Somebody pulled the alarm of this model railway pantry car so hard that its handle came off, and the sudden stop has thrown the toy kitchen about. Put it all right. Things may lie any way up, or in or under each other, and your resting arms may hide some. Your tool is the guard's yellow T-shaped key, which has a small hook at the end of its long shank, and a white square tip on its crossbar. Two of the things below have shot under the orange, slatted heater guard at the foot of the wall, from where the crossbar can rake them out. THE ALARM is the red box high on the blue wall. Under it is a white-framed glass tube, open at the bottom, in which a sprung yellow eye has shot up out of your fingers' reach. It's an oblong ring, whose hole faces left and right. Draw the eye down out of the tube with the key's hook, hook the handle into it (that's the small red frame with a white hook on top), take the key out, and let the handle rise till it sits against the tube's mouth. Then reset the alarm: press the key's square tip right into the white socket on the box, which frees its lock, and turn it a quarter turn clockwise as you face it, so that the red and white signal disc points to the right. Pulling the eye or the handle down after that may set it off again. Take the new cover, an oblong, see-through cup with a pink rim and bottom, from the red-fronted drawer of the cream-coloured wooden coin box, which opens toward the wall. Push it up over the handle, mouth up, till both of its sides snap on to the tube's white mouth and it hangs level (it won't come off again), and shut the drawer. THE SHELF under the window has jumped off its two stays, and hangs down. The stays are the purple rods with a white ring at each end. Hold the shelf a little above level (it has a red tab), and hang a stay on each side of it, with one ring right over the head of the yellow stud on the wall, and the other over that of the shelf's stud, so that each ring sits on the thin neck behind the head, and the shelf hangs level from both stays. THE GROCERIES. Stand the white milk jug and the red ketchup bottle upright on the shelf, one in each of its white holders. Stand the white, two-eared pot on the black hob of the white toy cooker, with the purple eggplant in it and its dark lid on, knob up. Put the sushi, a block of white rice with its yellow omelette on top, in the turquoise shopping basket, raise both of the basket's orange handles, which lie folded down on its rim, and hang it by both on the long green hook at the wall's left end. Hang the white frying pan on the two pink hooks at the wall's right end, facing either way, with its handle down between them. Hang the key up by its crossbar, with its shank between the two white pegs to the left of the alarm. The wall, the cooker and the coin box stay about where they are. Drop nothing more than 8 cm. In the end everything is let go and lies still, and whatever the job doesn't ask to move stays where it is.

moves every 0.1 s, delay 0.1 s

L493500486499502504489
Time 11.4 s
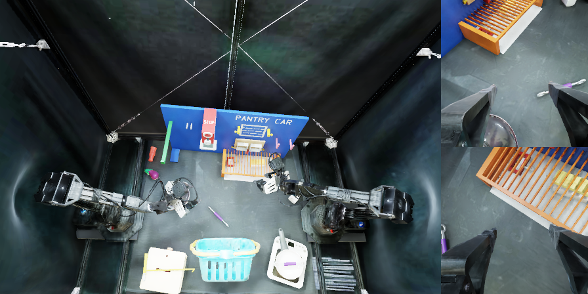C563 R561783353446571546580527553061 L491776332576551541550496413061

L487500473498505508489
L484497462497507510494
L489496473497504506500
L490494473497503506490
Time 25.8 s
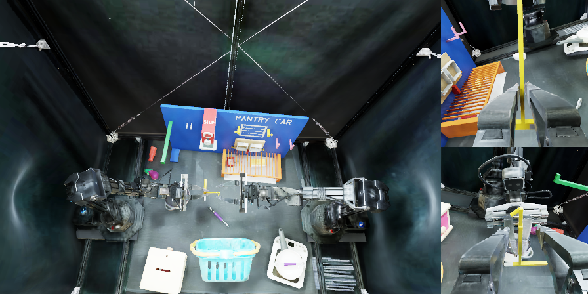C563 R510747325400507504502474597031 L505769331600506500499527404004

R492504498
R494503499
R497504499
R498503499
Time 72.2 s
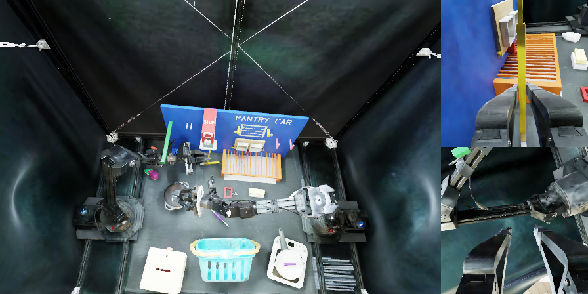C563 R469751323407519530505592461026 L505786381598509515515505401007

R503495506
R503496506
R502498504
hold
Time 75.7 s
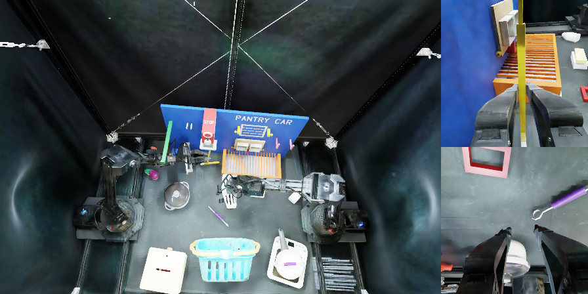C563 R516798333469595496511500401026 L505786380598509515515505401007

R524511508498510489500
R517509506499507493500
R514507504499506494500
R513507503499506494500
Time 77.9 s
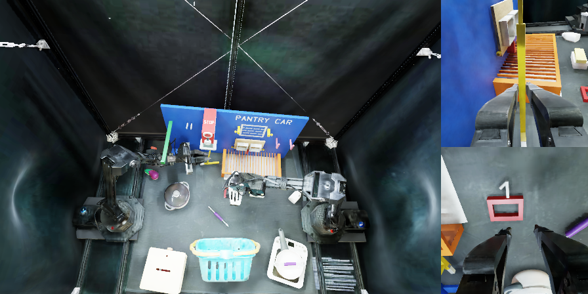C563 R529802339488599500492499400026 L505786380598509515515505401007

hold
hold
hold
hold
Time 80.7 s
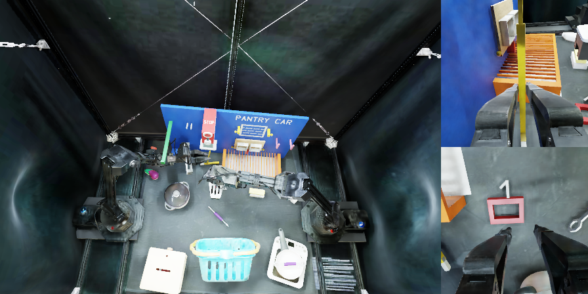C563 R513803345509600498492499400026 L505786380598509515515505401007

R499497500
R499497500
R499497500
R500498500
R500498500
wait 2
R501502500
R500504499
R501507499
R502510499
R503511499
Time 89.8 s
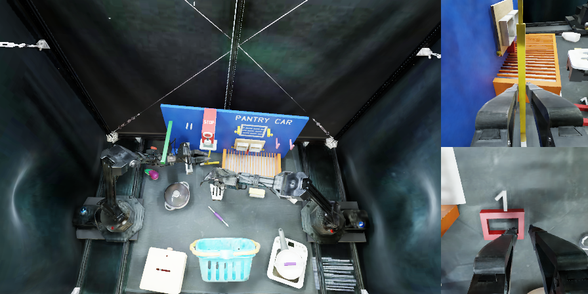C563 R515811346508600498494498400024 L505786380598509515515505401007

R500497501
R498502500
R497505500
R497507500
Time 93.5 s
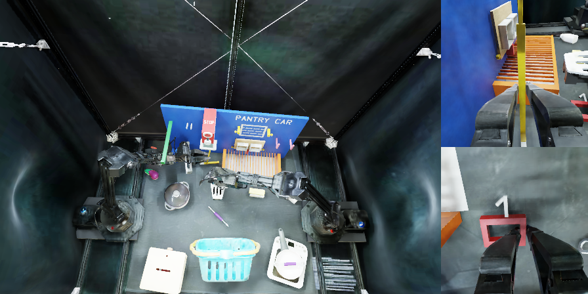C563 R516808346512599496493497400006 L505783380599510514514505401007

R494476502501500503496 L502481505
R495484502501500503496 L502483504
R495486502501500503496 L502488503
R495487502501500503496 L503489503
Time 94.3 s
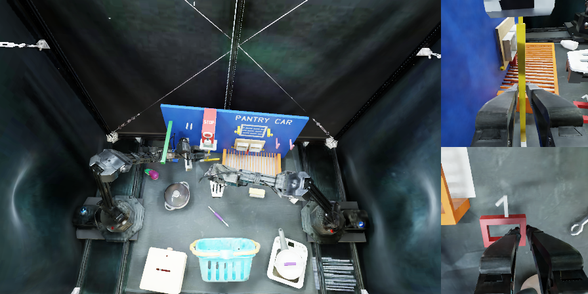C563 R515802346510600497493498400006 L505776381598510515515505401007

L503491502
L503493502
L503495502
L503495502
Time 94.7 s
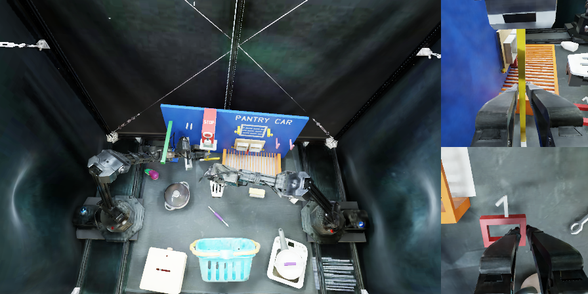C563 R515802346509600497493498400006 L505775381598510515514505401007

L503495502
L503495501
L502496501
L501498500
L501498500
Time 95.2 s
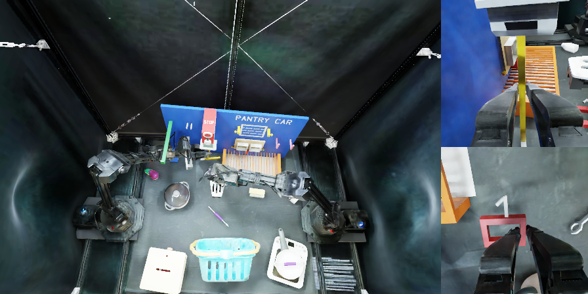C563 R515802346509600497493498400006 L505774382598509515514506401007

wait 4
R501497501504495495495 L502496500500501500493
R500493502509490491495 L503493500
R500494502511487487495 L502489499
R499496499512486486495 L501487499
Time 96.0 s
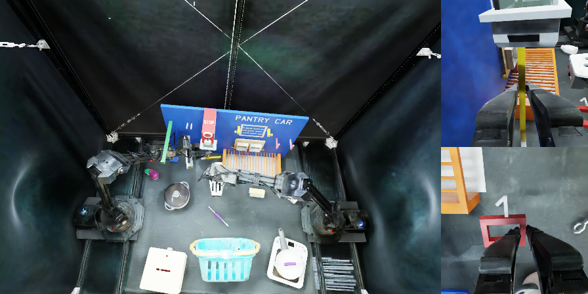C563 R514799348514599505499505400006 L506772382599508514514505401007

R501497500512486485495 L501486499
R501496502513486485495 L500486500
R500495503513486485495 L500488500
R500495504513486485495 L500489500
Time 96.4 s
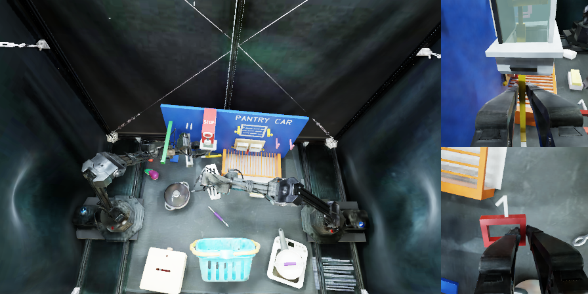C563 R514794349528593525521520404006 L506766381599508514514505401007

R500495503513487485495 L499495500
R500495503513487485495 L499498500
R500494503513487486495 L496501500
R500494504513486486495 L493501500
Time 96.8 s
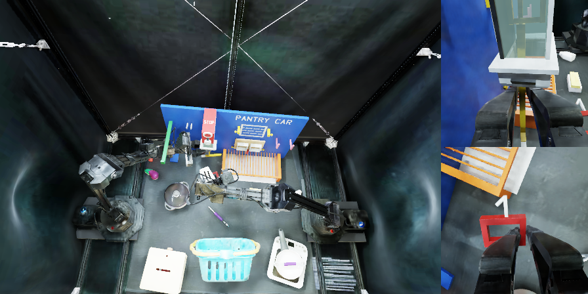C563 R513791350536584542538528412006 L506764381599508514513506401007

R499494503513486486495 L493502500
R499493503513487485495 L491504501
R498493503514487486495 L492507501
R499493504514487486495 L494509500
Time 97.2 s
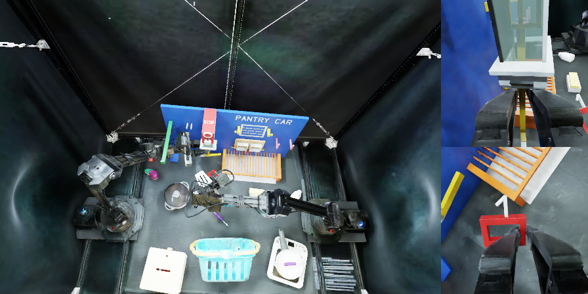C563 R513787352539568562558533426006 L505763381599508513513507401007

R499493504514486486495 L495513500
R499494504514486485495 L495516501
R498490503514486485495 L496523501
R498486503514485486495 L496529501
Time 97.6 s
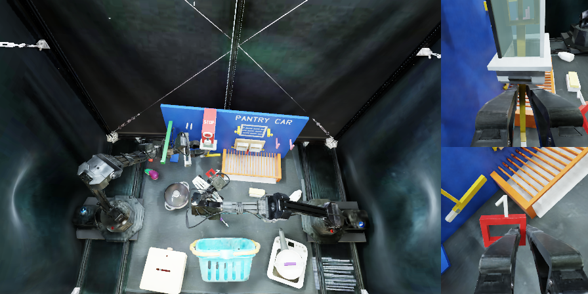C563 R512785353538553576573533440006 L505764381599507513512507401007

R498483503514485487495 L496532501
R497482503513485487495 L495534501
R497482503513486487495 L495536501498500502493
R497483503514486486495 L495537501498500502493
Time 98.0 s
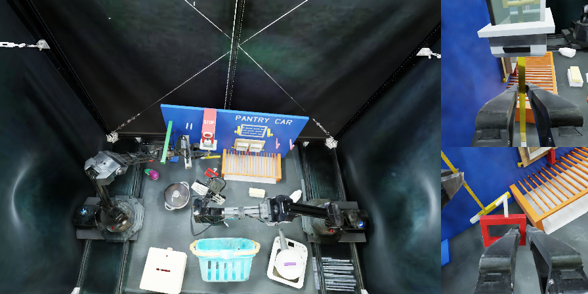C563 R512781355530533589588527461006 L505772381599506513512508401007

R497483503514485486495 L495537501498499503493
R497483502514485487495 L495536500497499503493
R497483502514485487495 L494532500497499503493
R497483502514485487495 L494528499497499502493
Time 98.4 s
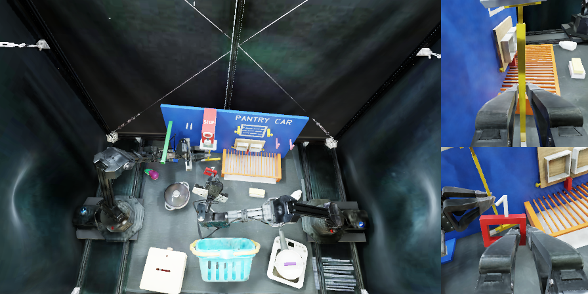C563 R511777356520517597596519477006 L505779381599506512512508401007

R497483501514485486495 L494522499498499502493
R497484501513485486495 L494517500498499503493
R497485507512487488495 L494515500497499503493
R498487513510489490495 L494514500497499503493
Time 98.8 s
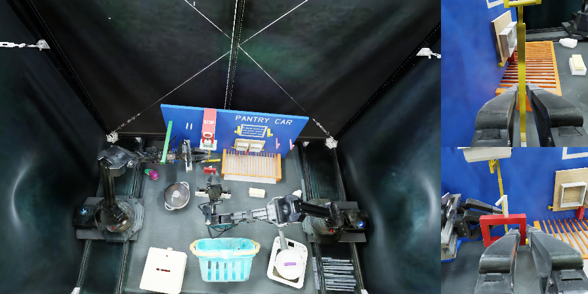C563 R510772358502499600600504498006 L505781381599506512512508401007

R499489513507492493495 L494513499498499503493
R502492516504496496495 L494513500498499503493
R502494515503499497495 L495511500498499502493
R502495513 L497507499
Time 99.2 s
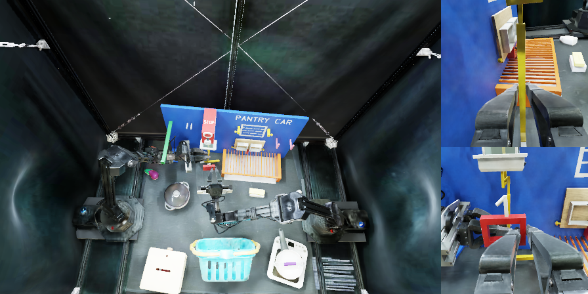C563 R509770362496494600600499504006 L504783381599507513513507401007

R502496511 L499503498
R502497510 L500501498
R502497510
R502497511
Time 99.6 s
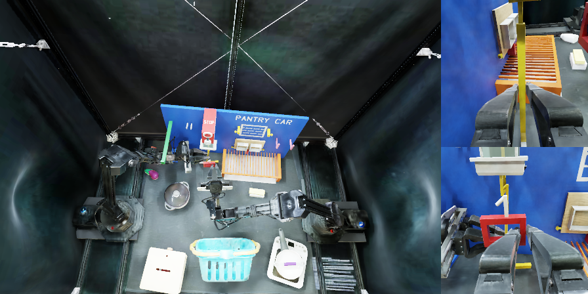C563 R509769365496493600600498504006 L504785381599508514513506401007

R502497508
R502497505
R502498503
R502497502
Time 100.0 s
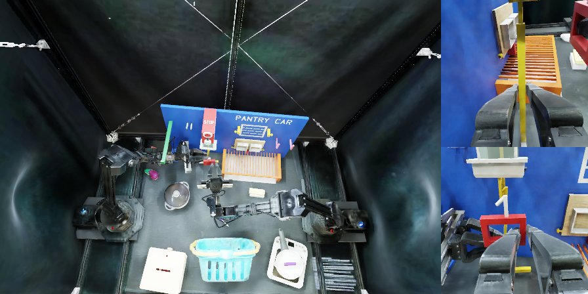C563 R509769367496493600600498504006 L504785381599508514513506401007

R502497502
R501498501
hold
hold
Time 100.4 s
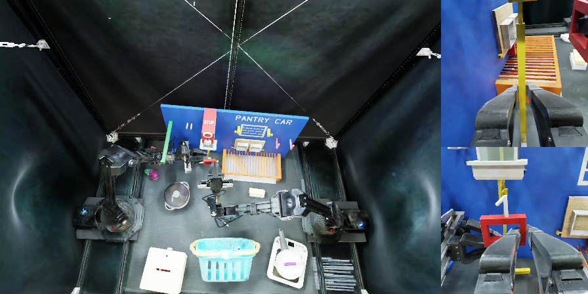C563 R510768367495492600600498504006 L504785381599508514513506401007

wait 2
R502500508499499501495
R504499515
R505498520499499502495
R505498521
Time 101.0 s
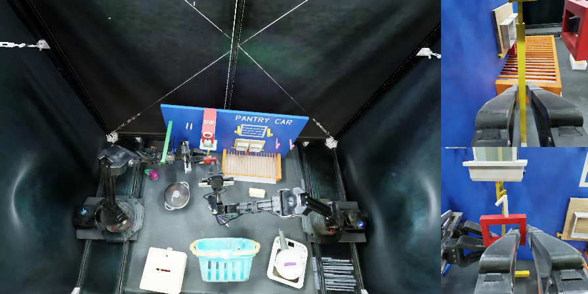C563 R511768371494493600600498506006 L504785381599508514513506401007

R503499518
R501499516
R499499512
R499500509
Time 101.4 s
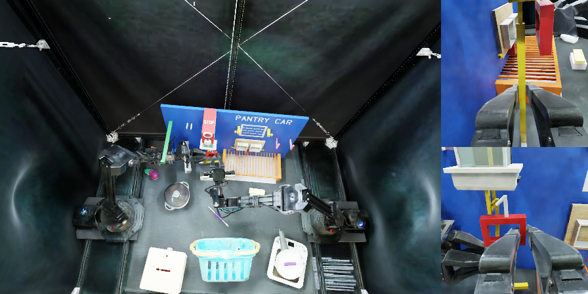C563 R512767377494494600600498506006 L504785381599508514513506401007

R497499505
R496499502
R493498499
R491499499
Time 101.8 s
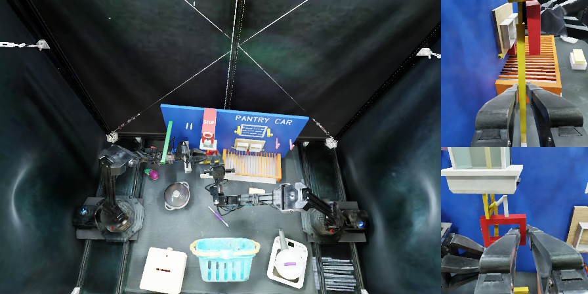C563 R511767379494494600600498506006 L504785381599508514513506401007

R489501499
R488501499
R491502499
R493503499
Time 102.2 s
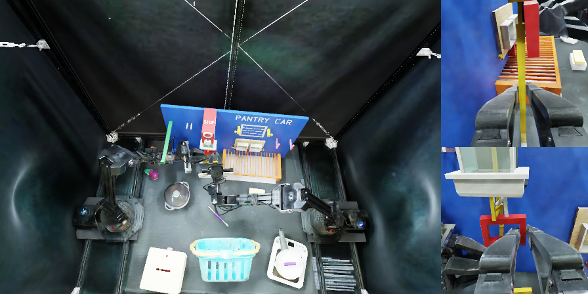C563 R510767379495494600600498505006 L504784381599508514513506401007

R494506498
R494511498
R495514498
R496516498
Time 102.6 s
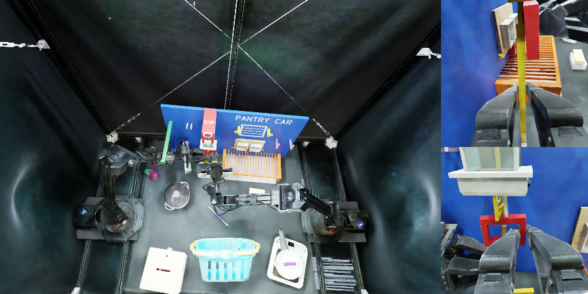C563 R509768379494494600600499506006 L504785381599508514513506401007

R496513498
R497510498
R497509498 L502496501500500501493
R497508498 L503494501
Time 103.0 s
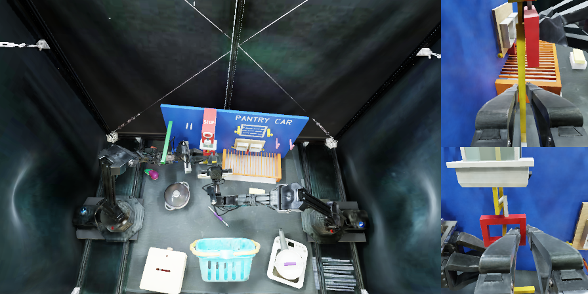C563 R509769379494494600600499506006 L504785381599509514513506401007

R497508498 L503494500
R497508498 L503493501
R497505498 L506493501
R498504499 L509493501
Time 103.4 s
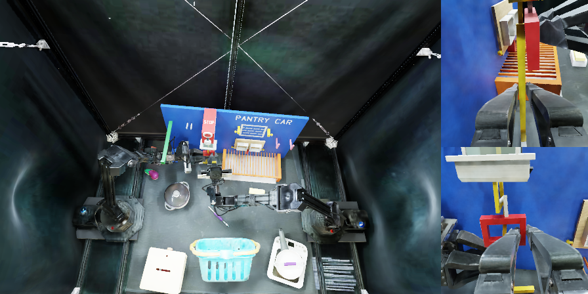C563 R508770379494493600600499506006 L503786381598511514513506401007

R499502499 L510493501
L512494502
L512495501
L511496501
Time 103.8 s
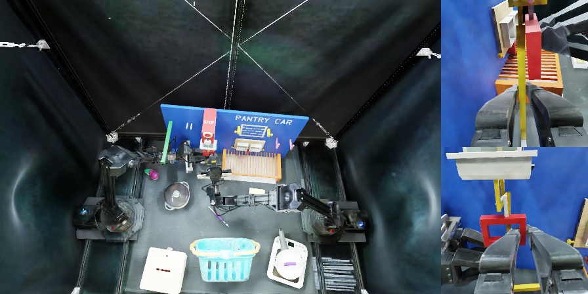C563 R508771379494493600600499506006 L506785381598511514513506401007

L508496501
L506495502
L505494502
L505494501
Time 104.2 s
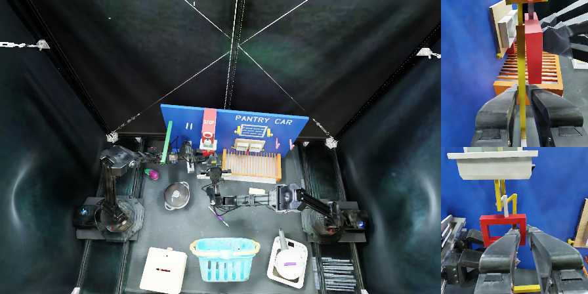C563 R508771379494493600600499506006 L507786381598511514513506401007

L504494501
L504494501
L503494502
L502496501
L501497501
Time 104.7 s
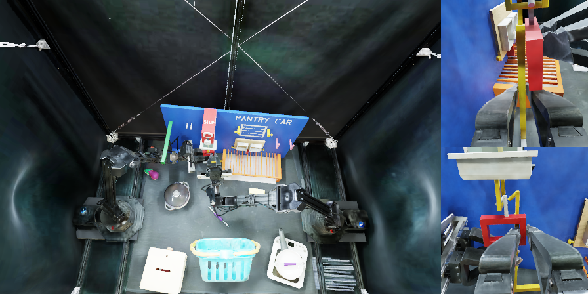C563 R508771379494493600600499506006 L508785381599510513513506401007

L500498501
hold
hold
L500498501
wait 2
R499494499500499500495
R500487500
R500481501
R500475501
R501473501501499501495
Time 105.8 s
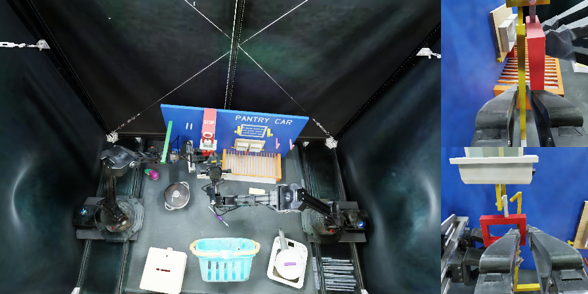C563 R508768379494494600600498506006 L508784382599510513513506401007

R500473501
R500476500
R500478500
R500482500
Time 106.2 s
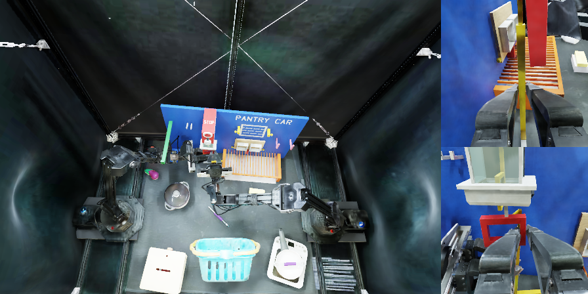C563 R508764379493494600600498506006 L508784382599510513513506401007

R500485500
R499488500501499501517
R500488500501499501517
R500490500501499501513
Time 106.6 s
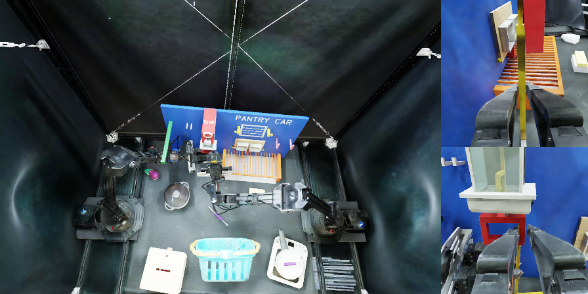C563 R508761379493494600600499507020 L508784382599510513513506401007

R500495501
hold
hold
hold
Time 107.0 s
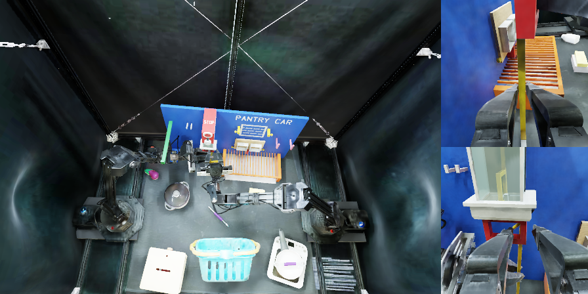C563 R508760379492493599600499508022 L508784382599510513513506401007

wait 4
R501500491 L500502500
R502501482 L499503500501500500493
R502502472 L492503500
R500504464 L486503500
R507502461500497498500 L479505501
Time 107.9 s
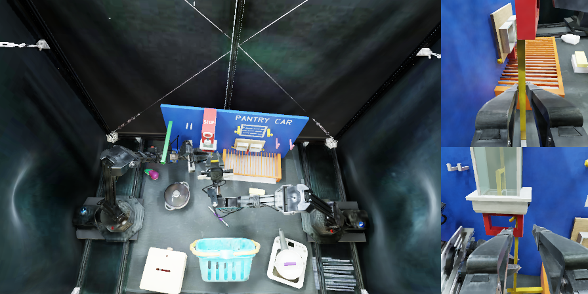C563 R509760373493493599600498507022 L507784382599509513513507401007

R514501461501495496500 L475505500
R514500469501495496500 L479502499
R519499472502492494506 L480502498
R525499473503490491506 L480503497
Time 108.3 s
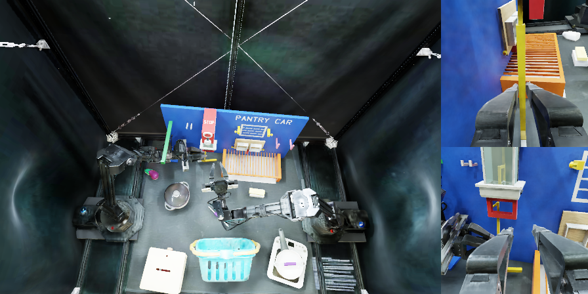C563 R514760360485492599599491514024 L499785383599509514513506401007

R525498474503489491500 L480503498
R524499471503488491500 L481503493
R526500471503488490500 L482502488
R524500472503489490500 L484502485
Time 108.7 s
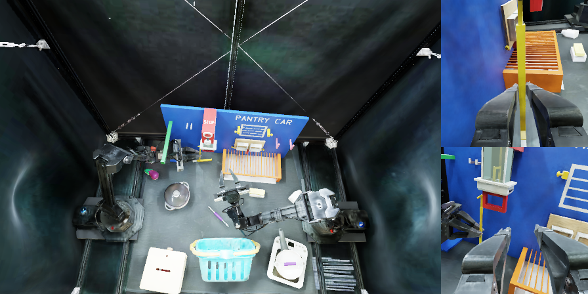C563 R524757351471490595594480527027 L493785382599509514513507401007

R525500472503489490507 L489502479
R526501472503488489507 L493503472
R525502473503488489500 L497503470
R525503472503488488500 L502499465501502499493
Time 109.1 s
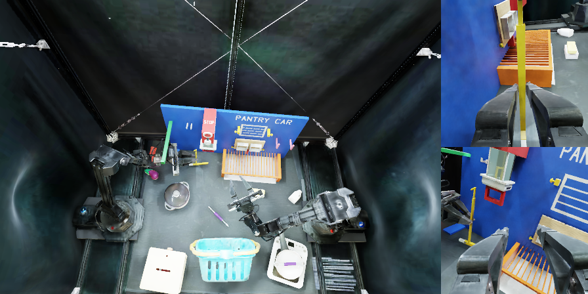C563 R533755341457491590587468539033 L490785376599509514514507401007

R527504472503488488500 L505496462502504499493
R525504473503489489500 L506495463502505499493
R524504473504489489500 L511491464503506498493
R525505474504489488500 L514488463504508497493
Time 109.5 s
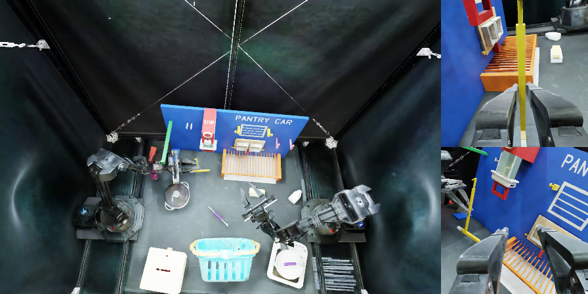C563 R542753332443493582576457549033 L493782365599506510510511401007

R525505473503489488500 L517486461505509497493
R516506481502493492500 L510492473503506498493
R516507481502493491500 L511492474503507498493
R520507479503492489500 L513489471504508498493
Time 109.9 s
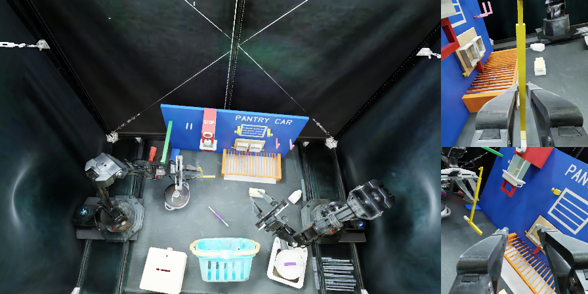C563 R550751325434496575566448555033 L498777356600502502502516401007

R524505473503489488500 L517485464506509497493
R525505471504488488500 L520483463507510496493
R525506472504489488500 L520483465507510496493
R525506472504489488500 L521482467507510496493
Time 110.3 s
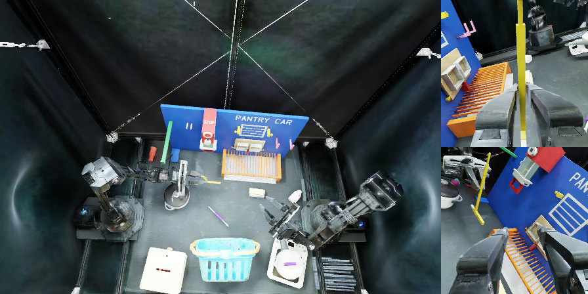C563 R558750317425501567552440560033 L503771345600498492493523403007

R516507481503493491500 L514489478505507498493
R506507491502497495500 L515488479505507497493
R500509498502501497500 L517485477506508497493
R499509499502501497500 L522481470508510496493
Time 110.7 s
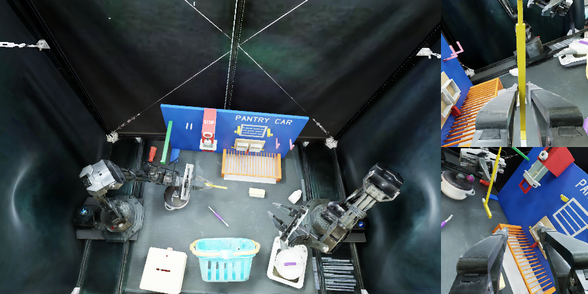C563 R564750312420506560543436563033 L510764336598494481484531406007

R499508498502501497500 L515488477505508497493
R498508498502501498500 L516486480506508497493
R499506498 L520483479507509496493
R499503499 L523480474508511495493
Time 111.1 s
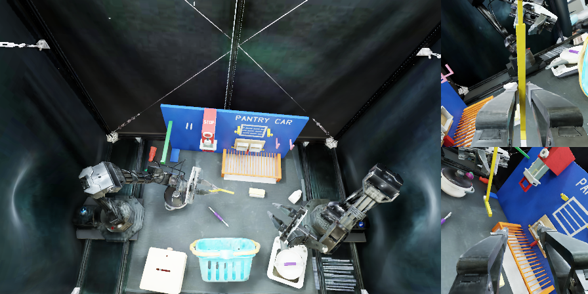C563 R563751312421506561543434562033 L516758329595491471477540411007

L525478473508513495493
L526478475508513496493
L525481479508511497493
L525482480508511496493
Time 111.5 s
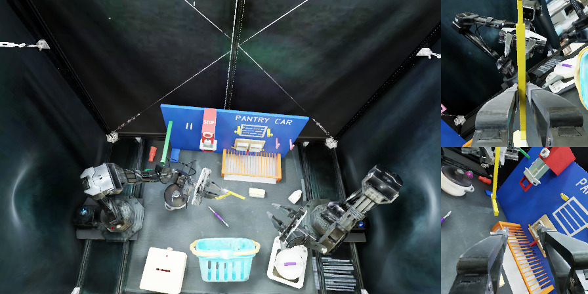C563 R563751312421506561543434562033 L524748321589488457468551420007

L525483482508512496493
L524484484507511497493
L516491489504507498493
L514493490504506498493
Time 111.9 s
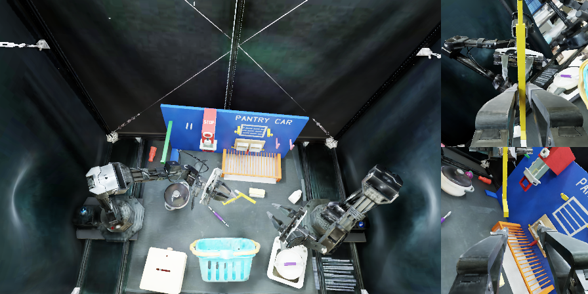C563 R563751312421506561543434562034 L531741316583488445462559429007

L514494491503506499493
L513493491503506499493
L511494492502505499493
L510496493502504499493
